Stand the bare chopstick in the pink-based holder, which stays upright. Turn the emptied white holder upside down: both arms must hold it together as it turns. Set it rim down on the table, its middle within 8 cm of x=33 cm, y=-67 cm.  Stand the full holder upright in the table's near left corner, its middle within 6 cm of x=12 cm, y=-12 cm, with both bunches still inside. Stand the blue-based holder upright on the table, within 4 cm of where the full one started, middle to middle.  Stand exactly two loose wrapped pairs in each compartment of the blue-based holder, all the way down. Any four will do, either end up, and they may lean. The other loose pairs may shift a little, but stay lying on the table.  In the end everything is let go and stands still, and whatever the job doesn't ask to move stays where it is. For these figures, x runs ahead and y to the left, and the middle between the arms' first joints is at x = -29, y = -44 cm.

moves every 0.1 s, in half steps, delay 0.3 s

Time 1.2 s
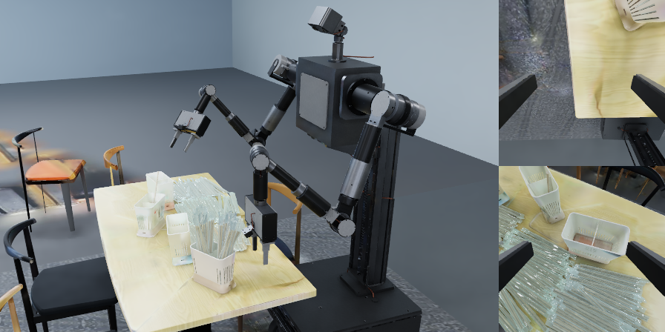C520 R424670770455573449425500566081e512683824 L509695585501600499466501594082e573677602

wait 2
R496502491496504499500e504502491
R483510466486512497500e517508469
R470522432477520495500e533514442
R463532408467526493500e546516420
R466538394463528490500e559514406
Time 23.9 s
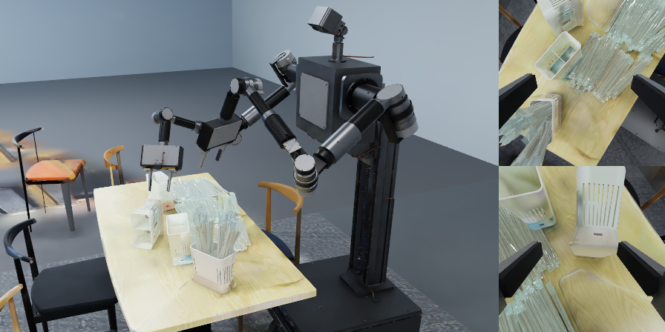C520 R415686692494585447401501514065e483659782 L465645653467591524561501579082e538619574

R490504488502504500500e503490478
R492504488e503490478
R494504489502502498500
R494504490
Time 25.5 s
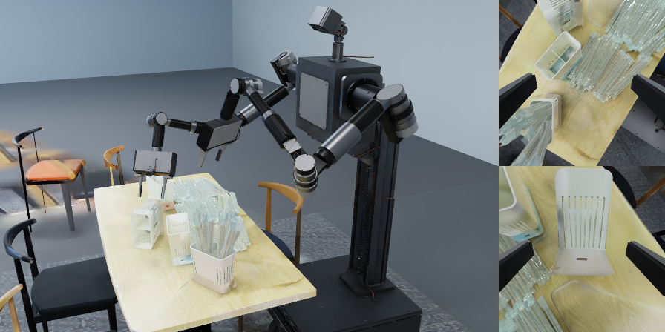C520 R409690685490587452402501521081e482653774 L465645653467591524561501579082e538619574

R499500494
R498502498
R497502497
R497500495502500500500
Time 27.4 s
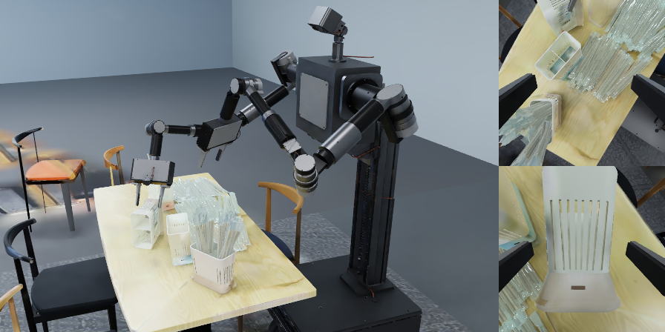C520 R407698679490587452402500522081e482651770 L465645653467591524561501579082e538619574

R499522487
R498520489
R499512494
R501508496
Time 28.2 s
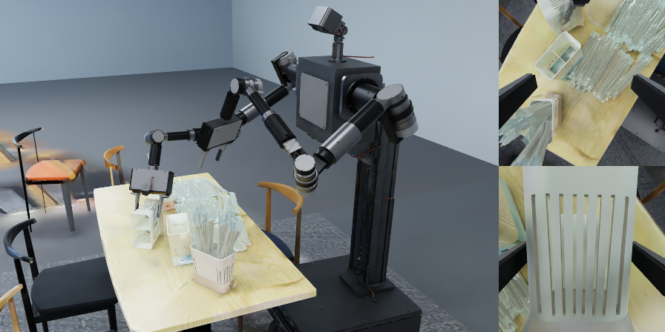C520 R406705676490587453402500522081e482649768 L465645653467591524561501579082e538619574

R500502500500500500460
R500500500500500500460
R500488502
R499476504
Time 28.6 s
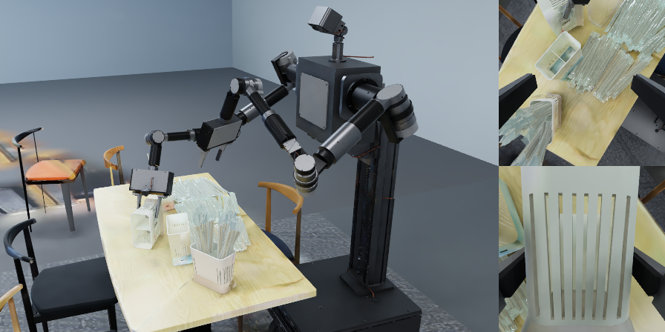C520 R406705676489587453403500522066e482649768 L465645653467591524561501579082e538619574

R497472503
R497472503
R497474503
R497474503
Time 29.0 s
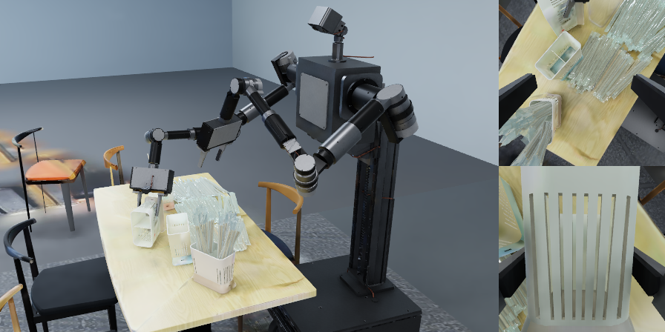C520 R406702676490588453402500522066e482648768 L465645653467591524561501579082e538619574

R497484503
R498496502
hold
hold
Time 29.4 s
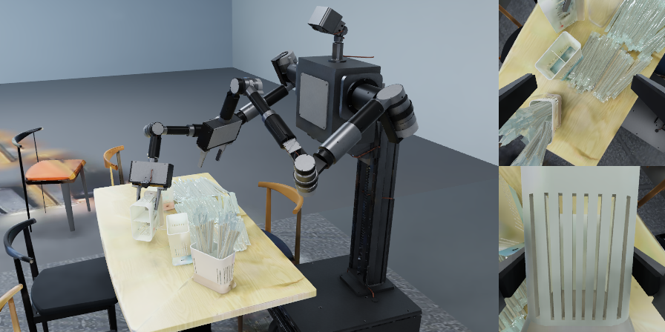C520 R406697677489588453402500522066e481648768 L465645653467591524561501579082e538619574

R500492508496498499490 L499500504504502501500
R501482515492496498490 L500500508505504503500
R500480518490498498490 L500502508e501544523
R500482518490498500490 L500502510503502503500e498550528
R500482520490496500490 L500500518507504504500
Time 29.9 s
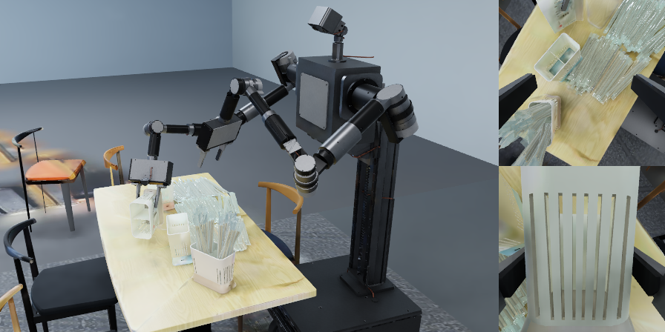C520 R406694678491586450402501521066e481649770 L465645654467591526562500578082e539621575

R500482520490496498490 L500500510505502503500
R498482520490498498490 L500502510503502503500
R499490512 L501502506e501520513
R502490511496498501490 L501500506502502502500e501524515
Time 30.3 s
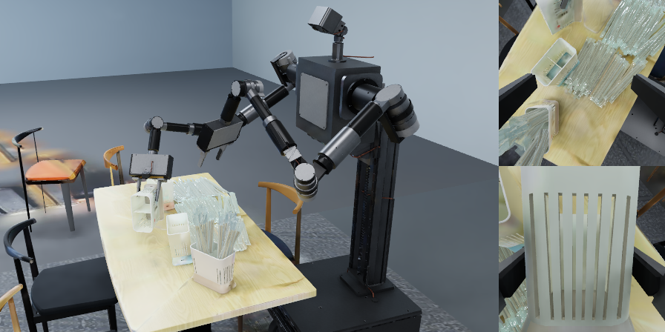C520 R406690682493582443402504518066e482653774 L465645656465589530563499577082e539627578

R503482515492496500490 L499500512505504503500
R500482518490498498490 L500502510505504503500
R500482520490498498490 L500502510503502503500
R502480521488496499490 L499502512503502503500
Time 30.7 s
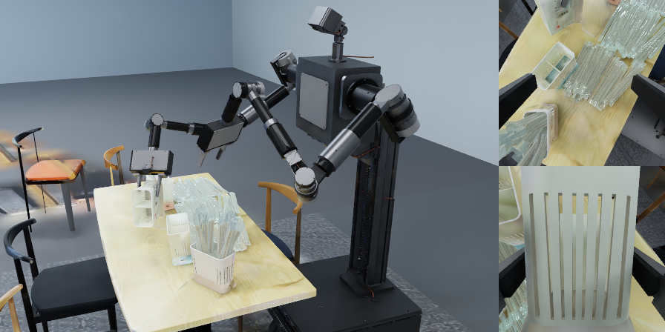C520 R406687685494579439401505516066e482655777 L465645657464588532565499576082e540631579

R502480519488496499490 L499500512505502503500
R501488515492498498490 L500502508
R503488515492498498490 L500502508503504503500
R508484518488496499490 L499500512505504505500
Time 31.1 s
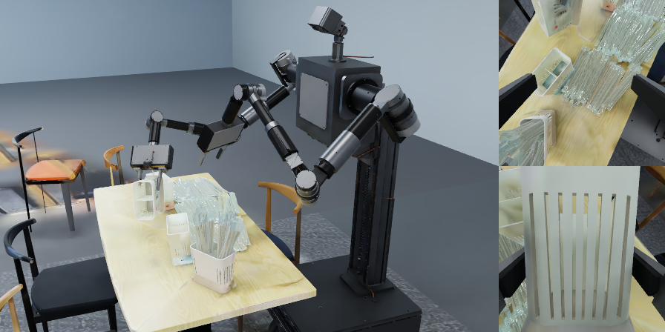C520 R407682689497573432401508513066e483657780 L465645660463586536566498575082e541633579

R508484520486496499490e515516507 L501502515507504506500
R510484521486496497490e513514505 L501502515507504506500
R508482518486496497490 L499502512505502503500
R513488517486496499490 L499502514505504503500
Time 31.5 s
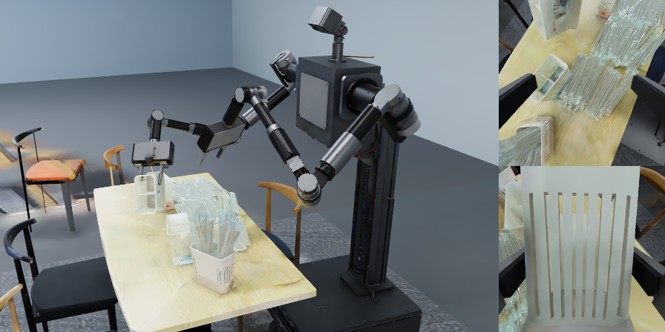C520 R408679693499567426401509509066e484660783 L465645663461583540569497573082e542636580

R517490518484496499490 L501502516507506506500
R519492518482494498490 L500502518507504506500
R517492518482494498490 L500502518507504506500
R510496510490498498490 L500502510
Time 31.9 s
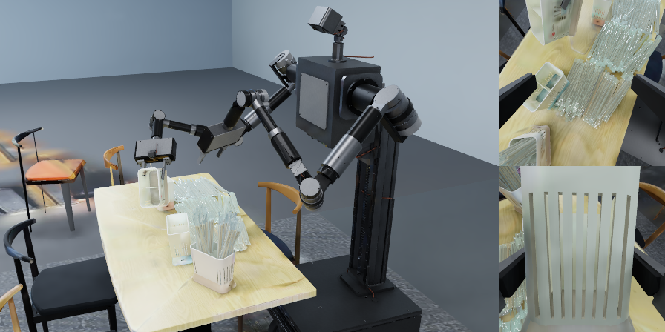C520 R411675696503558419401512504066e487663785 L464645666459579545571496570082e544639580

R512496509492498498490 L500504508503502503500
R519492514486494499490 L499500516505504505500
R519492516482494498490 L500502518507506504500e509506496
R519492516482496496490 L501502516507504506500e511508494
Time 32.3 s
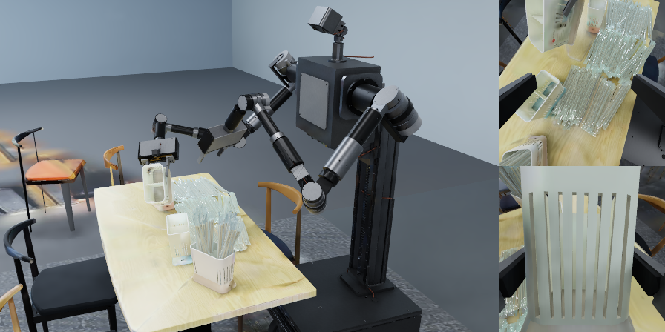C520 R414673699507549413401513500066e490667787 L464646669457576549573496569082e546642580

R519492516484496497490 L499504514505504505500
R521492515484494499490 L500504518507506506500
R521492517482494498490 L501502516507504506500
R519492516482494496490 L501502516507504504500
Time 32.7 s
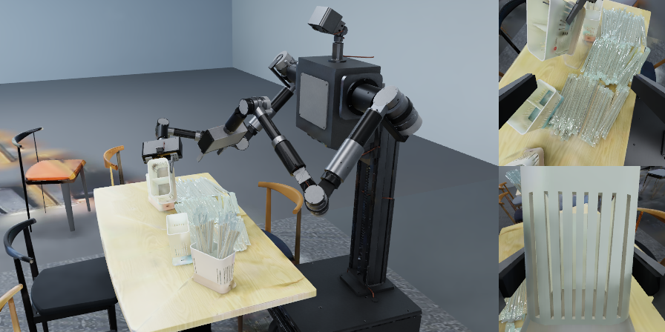C520 R419671702511537408401515494066e493670789 L464645672456571554575496566082e548644580

R519492516484494497490 L500502518507504506500
R519492516484496499490 L501502516507504506500
R519492516482496498490 L501502516507506506500e511508496
R521492515482494498490 L499502516507504506500e509508496
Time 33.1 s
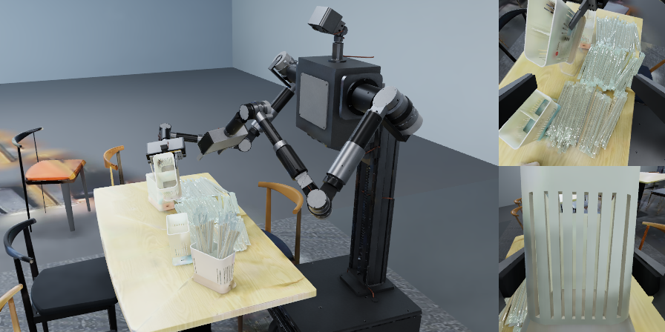C520 R423668706516524404402514487066e496672790 L463646676455566560578496563082e550648581

R519492514484494499490 L499504516507504504500
R519492516484494497490 L500502518507506504500
R521490517482496496490 L501502516507504506500
R519492514482496498490 L501502516507504506500
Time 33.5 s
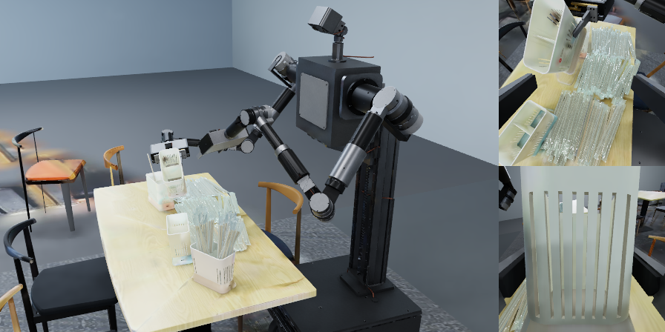C520 R428666710521511403403513481066e499674790 L463646680455561565580496559082e552651581

R519492514484494499490 L502504519507504506500
R521490517484494497490 L500502518507504506500
R521490517482494496490 L500502518507506506500e506506499
R519492516482494498490 L500500518507506506500e507504497
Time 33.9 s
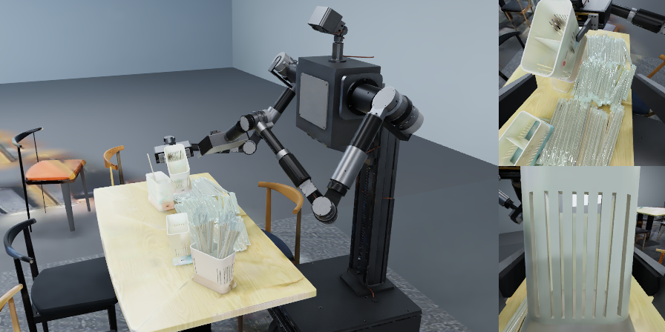C520 R432664713525498403404512475066e501675790 L463646684454555570582496557082e554654583

R519492516484496499490 L499504514507504506500
R519492514484496497490 L499502516507504506500
R521490515482494498490 L500502518507504504500
R519492514482494498490 L501502516507504504500
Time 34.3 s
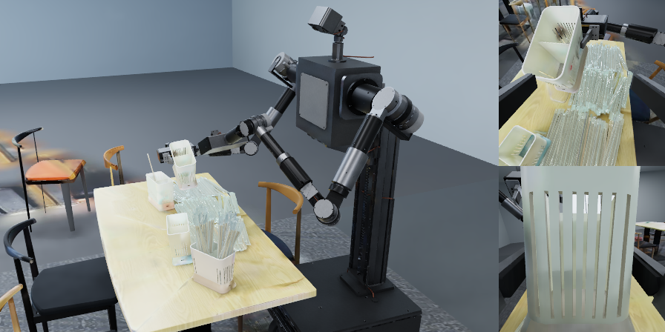C520 R437662717529485405405510470066e503676790 L463646688454549575585498553082e556656584

R508496508490498498490 L502502511
R508496508492498498490 L500502508503502503500
R514492511488496499490 L499500512505504505500
R514492511488496499490 L499502512503504503500e503500497
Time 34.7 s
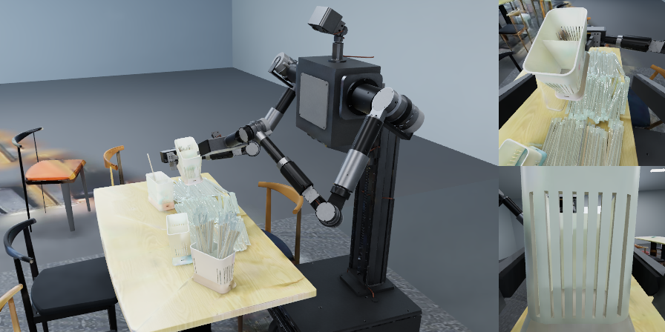C520 R440660720532474409407508465066e505676789 L463647691455544578586498551082e557659585

R512494511490496498490 L500502510503502503500e501498496
R510496508490496498490 L500502510503502503500
R510496508492498500490 L500502508503502503500
R507496506494498499490 L501500506
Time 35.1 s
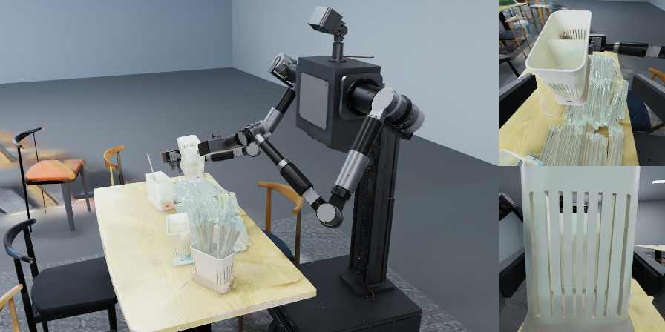C520 R443658722534466412408506462066e505676789 L463646693456540580587499549082e558660586

R507498506494498499490 L501500506504502501500
R507496506494498499490 L500500508
R507496506494498499490 L499502506502502502500
R507498504494498499490 L501500506
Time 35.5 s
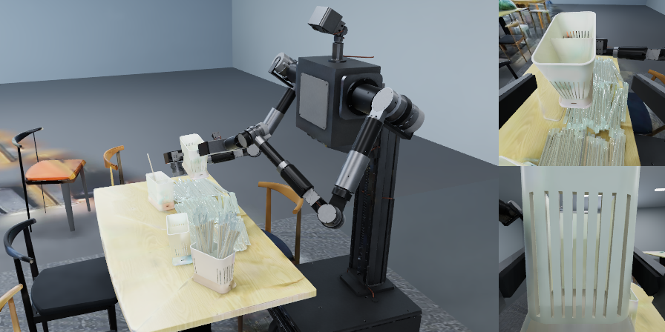C520 R445658724536461415409504460066e506677788 L463646695457537582588499547082e558660586

R505498503494498501490 L501500504502502500500
R505498505 L499500504
R505498505496500499490 L499502504502500502500
R503496503 L501500504
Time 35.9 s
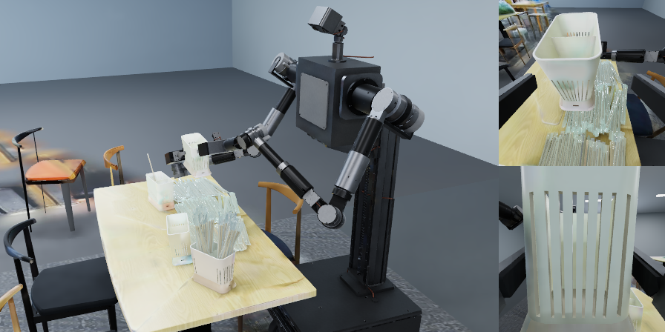C520 R447657725537457418409503458066e506677788 L463647696457536583589500546082e559661586

R504498501496498499490 L501500504502502500500e499496494
R503500503 L499500504e500494492
R503500503 L500502502
R503498503498500500490 L501500504502500502500
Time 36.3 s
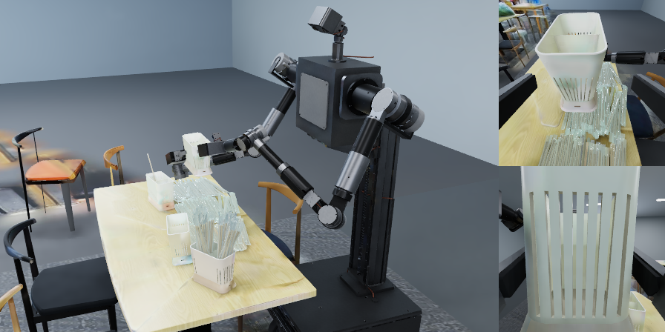C520 R448657726537455419410502457066e507677787 L463646697458534584589500545082e559661587

R503498503496500499490 L501500504
R503498503496498499490
R503498503 L500500502502502500500
R503498503498500500490 L499500504
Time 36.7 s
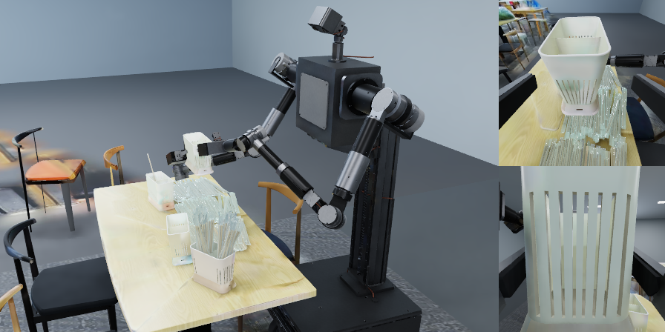C520 R448656726537453420410501457066e507677787 L463647698457533584589500545082e559661586

R503498503496500499490
L501500504
R502500500498498500490 L499500504502500500500
hold
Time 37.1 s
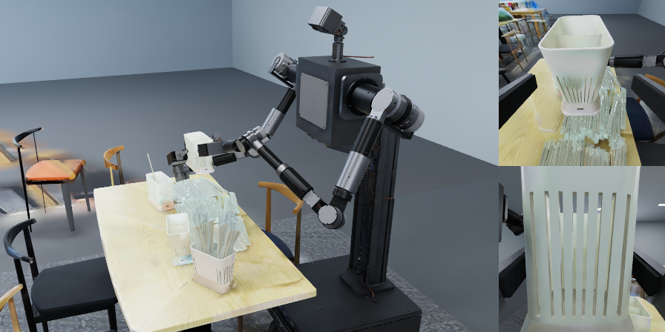C520 R449656727538451421410501456066e507677787 L463647698458532585590500544082e559661587

hold
hold
hold
R500500500500500500505 L494502509
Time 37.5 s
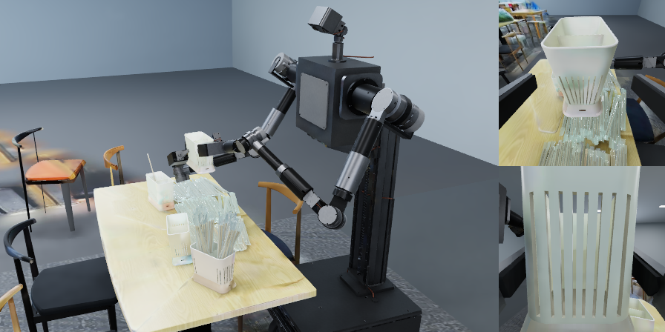C520 R449656727538450422411501455066e507677787 L462647699458532585590500544082e559662587

L486504517501500496500
L484504519
L486504519
L490506518
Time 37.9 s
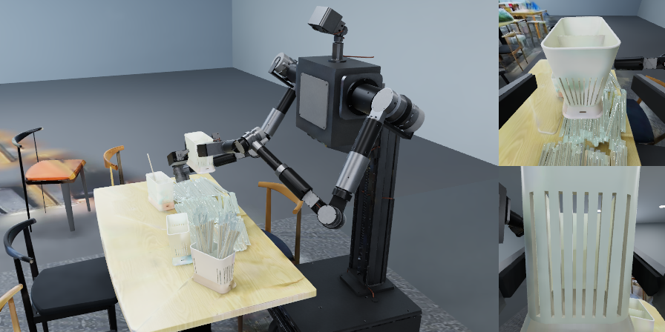C520 R449656727538450422410501455066e507677787 L461647700458532585589499545082e558662589

L492506517
L492504517
L495504515
L495504513
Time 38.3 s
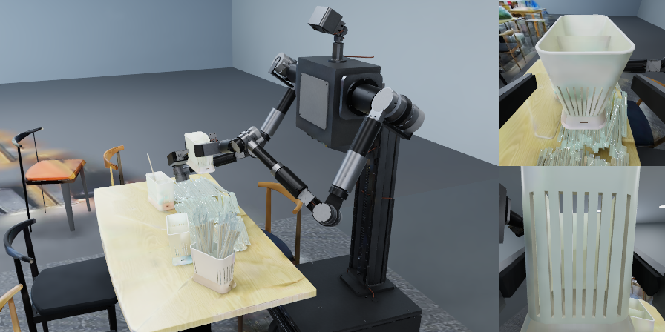C520 R449656727538450422410501455066e507677787 L459649704458532585590498545082e556662592

L496502507
L496502507
L496502509
L496502509e500510518
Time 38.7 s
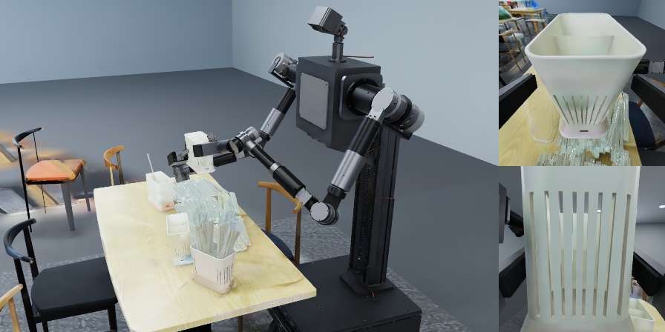C520 R449656727538450422410501455066e507677787 L457650707458532585590498544082e554662594

L496502507e502510519
L496502507
L496502507
L499502506
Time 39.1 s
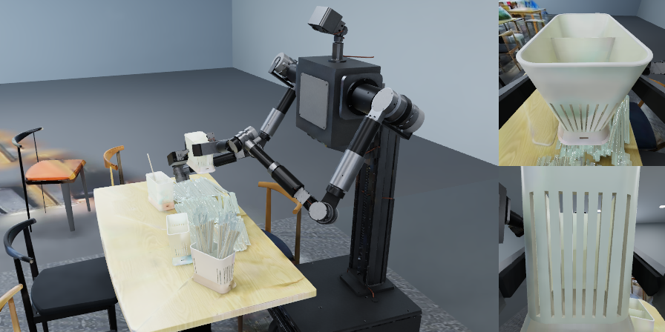C520 R449656727538450422410501455066e507677787 L456650709458532585590498544082e554663597

L499502506
L497502505
L497502503
L499502504
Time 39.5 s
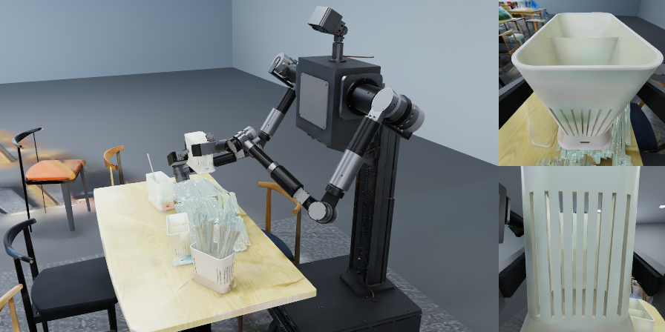C520 R449656727538450422410501455066e507677787 L456650710458532585590498544082e553663598

L499502504
L497500503
L497502503e501508515
L499502506e503510515
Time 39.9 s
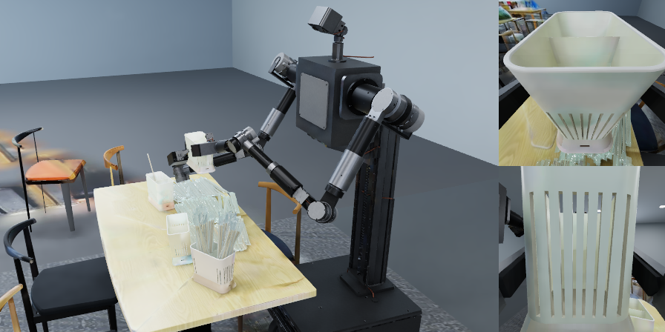C520 R449656727538450422410501455066e507677787 L455651711458532585590498544082e553664599

L499500506
hold
L500500502
L499500504
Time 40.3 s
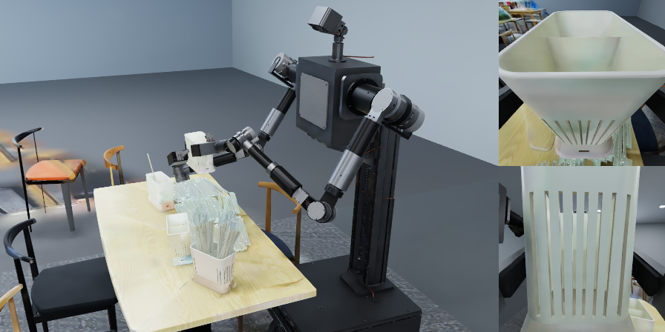C520 R449656727538450422410501455066e507677787 L455651712458532585590498544082e553664601

L497502503
hold
L500500502502500500495
L500500500502500500495
L500500500500500498489
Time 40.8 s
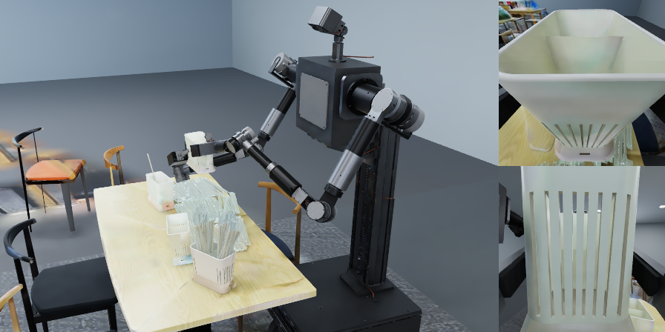C520 R449656727538450422410501455066e507677787 L455651712458532585590498544082e553664602

L500500500500500500489
L500500500500500500489
L500500500500500500495
L500500500500500500495
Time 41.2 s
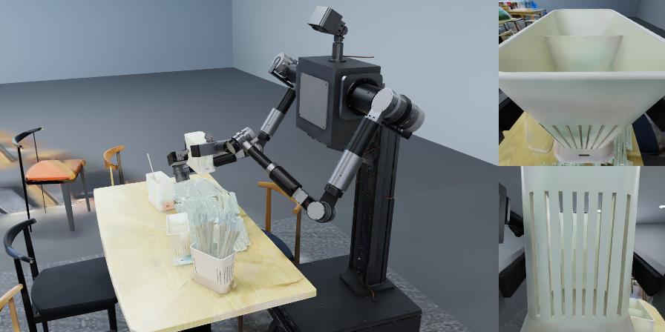C520 R449656727538450422411501455066e507677787 L455652713458531585590498544072e553665602

L500500500500500500495
L500500500500500500505
hold
hold
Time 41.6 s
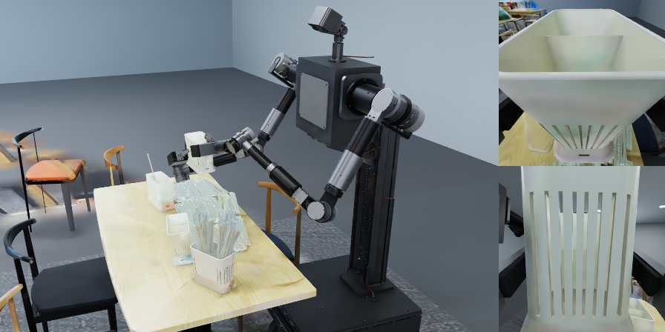C520 R449656727538450422411501455066e509677786 L455652713458531585590498544072e553664602

R502500500507500485500 L498500500507500485500
R503500503515502470500 L498500498515500468500
R507500504515502467500 L497498497516500465500
R508500502515500467500 L494498499515500467500
R505500503517500467500 L494500499517500467500
R505500503517500467500 L496500499518500465500
R508500502515500467500 L495500497515500467500
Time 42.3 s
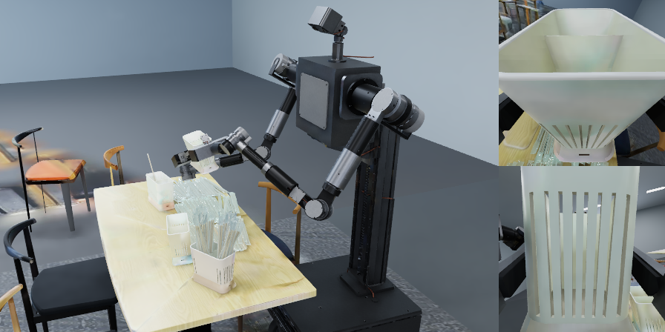C520 R450655727526452416414529457066e518680785 L454652712466530589586470542072e551663604

R508498502515502467500e548516513 L495500497515498467500
R506498501517502467500e547516518 L496502499518498465500
R507500504517500469500 L496502499517500467500
R505498503517500469500 L495502497515500467500
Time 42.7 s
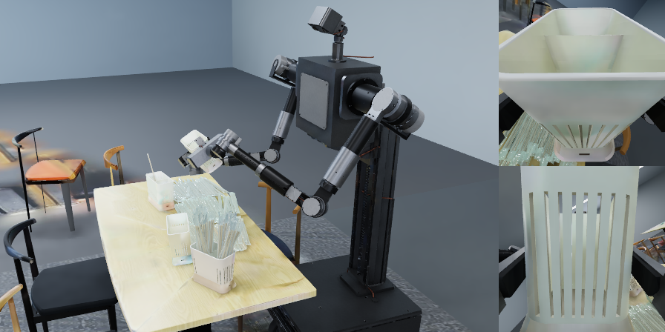C520 R451655728513458410426556463066e528683784 L454652712474526593574443536072e549663606

R504498501517500467500 L497504497516500465500
R506498501517500467500 L497504497517500467500
R506498501517500467500e526512530 L496502499517500467500
R504496501515502468500e523514536 L496502499516498465500
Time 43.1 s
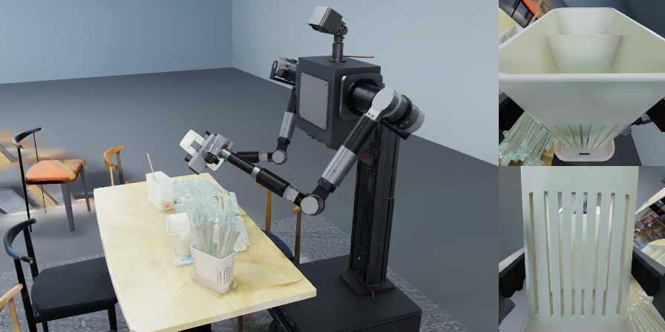C520 R451654728504468405444578472066e535685787 L453652712480519596556421527072e548662609

R506498501517500469500 L496504499515498467500
R503496503517500467500 L498504500517500467500
R502496502517500467500 L498504498517500467500e498498500
R502496500517500469500 L498506498516500465500e499498496
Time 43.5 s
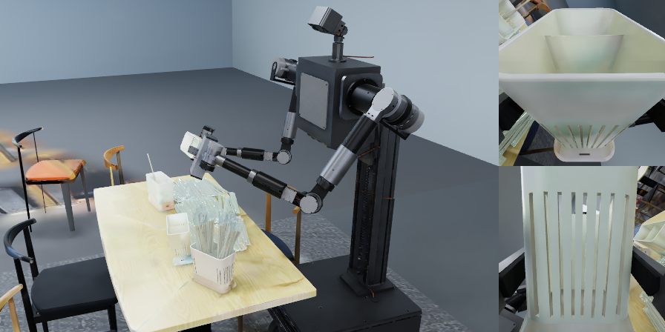C520 R452653728496481402467593483066e540687791 L453652712484511598532407516072e547663611

R500494500517500469500e490506527 L498508498516500465500
R500494500517500467500e484504527 L498504500515500467500
R502496500517500467500 L498506500515500467500
R500494500517500469500 L498506500515500467500
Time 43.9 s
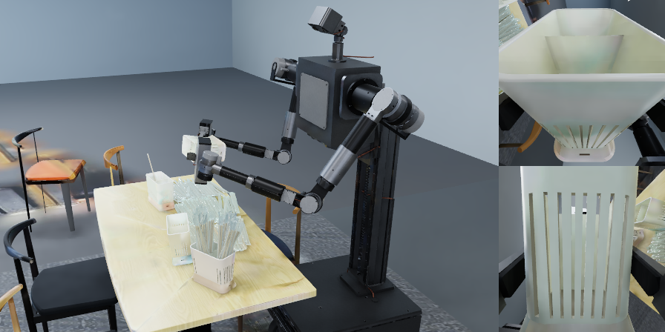C520 R452653729493496400493600496066e539687794 L453653712486502599506400503072e548663612

R500494500517500469500 L500506500515500467500
R498492500517500469500 L500504500517500467500
R498494500517500469500 L502506500517500467500e510508494
R498492500517500469500 L502506500515498467500e510508490
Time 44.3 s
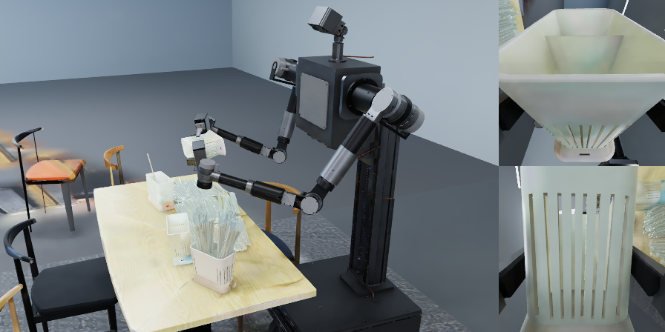C520 R452652729493510401521597509066e533687797 L453653712486493599479403490072e549665613

R496492499517500469500 L500508498514500466500
R494492499517500469500 L502506500515500467500
R496494499517500469500 L502506500515500467500
R496494499517498469500 L504508501517500467500
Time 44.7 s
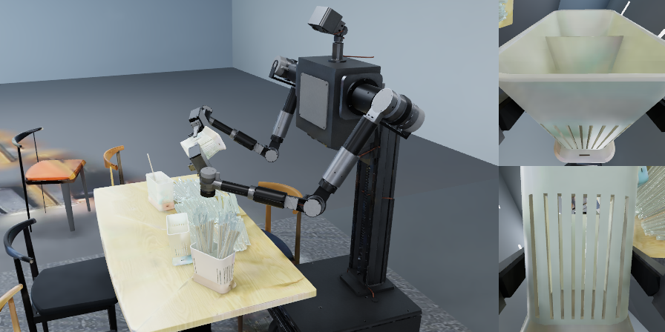C520 R451651729498525403546586521066e523685798 L453654712483484597454414478072e552667614

R497494497515498468500 L502506500517500467500
R495494497515500468500 L504506501515500467500
R494494499515500468500 L504504501515500468500
R496494499510500484500 L504504501508500481500
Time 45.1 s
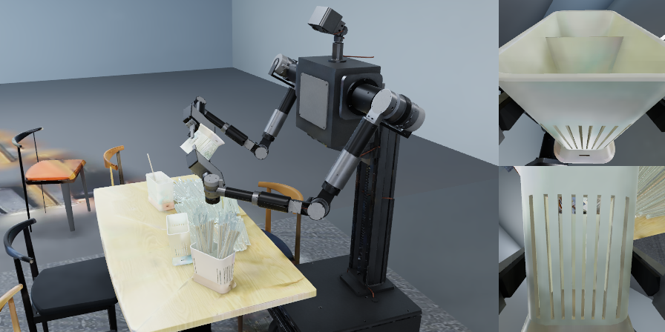C520 R451651728507537407566568532066e512682796 L453655712478476595434432468072e555670615

R497494497509500486500 L502504500508500483500e509504488
R497498497511500476500 L502504500511500476500e513506488
R496496499508500481500 L504506501509500479500
R496496499508500481500 L504504501509500479500
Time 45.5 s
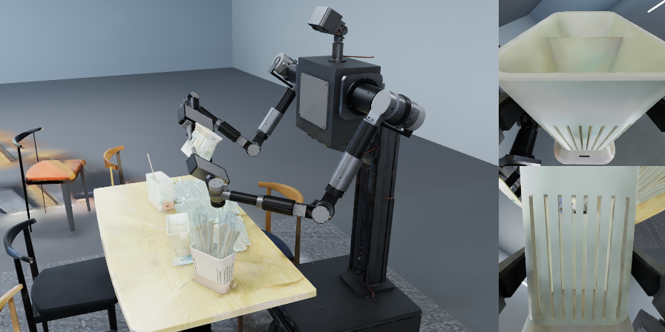C520 R450650728514544411577551538066e504678794 L454655712473472592423449462072e559673614

R497496497511500478500e474478478 L502504500511500476500
R497496497511500478500e474478478 L504504501511500478500
R497496497511500478500 L504504501511500478500
R496496499511500478500 L504504501511500476500
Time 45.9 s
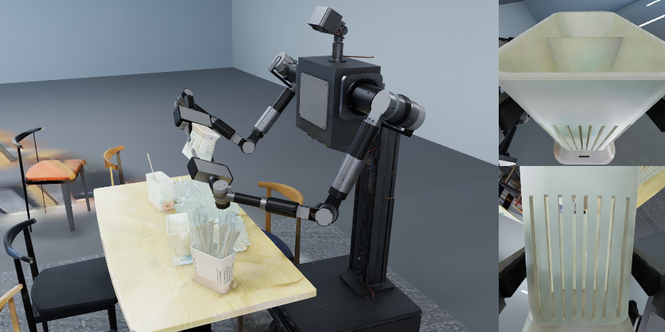C520 R450650728522548415585533541066e499674792 L454655713467470590415467458072e561674613

R494496499511500480500 L504502501511500478500
R495498497511500480500 L504502501511500478500
R497496497511500478500 L504504501509502475500
R497498497509500477500 L504504501509502477500
